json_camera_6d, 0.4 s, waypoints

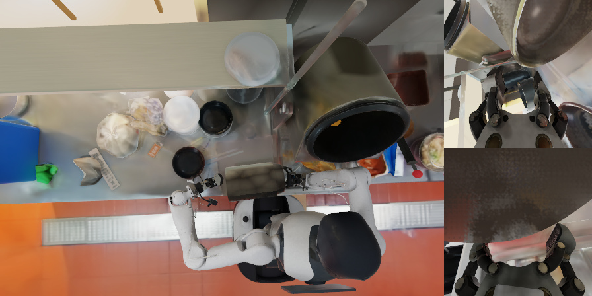R 339 175 1535, -94 -8 33, 10 -99 6, 121. L -14 168 1381, 87 -39 32, -29 13 95, 56. Camera 1579, 0 -7 -100
{"right": {"position": [0.339, 0.175, 1.535], "rotation": [-0.323, -0.088, -0.942, 0.100, -0.993, 0.059], "gripper": 0.121}, "left": {"position": [-0.014, 0.168, 1.381], "rotation": [0.406, 0.914, 0.002, -0.289, 0.127, 0.949], "gripper": 0.056}}

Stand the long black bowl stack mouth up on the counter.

{"right": {"position": [0.337, 0.177, 1.536], "rotation": [-0.321, -0.087, -0.943, 0.093, -0.994, 0.060], "gripper": 0.121}, "left": {"position": [-0.010, 0.176, 1.385], "rotation": [0.407, 0.913, -0.006, -0.277, 0.130, 0.952], "gripper": 0.055}}
